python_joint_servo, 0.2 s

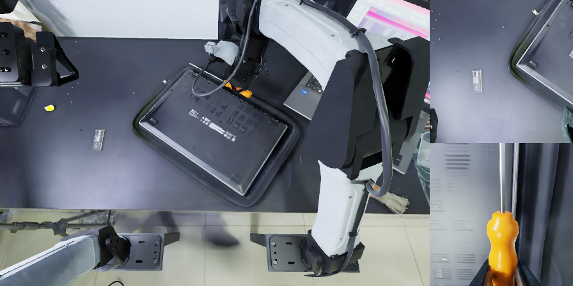R joints 21 126 111 -70 -5 -36, 416 -60 89, 6 11 -99, 83 -55 -1, 19. L joints 13 77 98 -84 6 10, 274 277 303, 46 0 -89, 2 -100 2, 98. Camera 55 2 557, 38 0 -93, 1 -100 0
right.servo_j([0.359, 2.198, 1.945, -1.225, -0.085, -0.623])
right.gripper.move(0.019)
left.servo_j([0.232, 1.350, 1.711, -1.471, 0.107, 0.180])
left.gripper.move(0.098)

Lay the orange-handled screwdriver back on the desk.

right.servo_j([0.274, 2.253, 2.058, -1.253, -0.071, -0.472])
right.gripper.move(0.007)
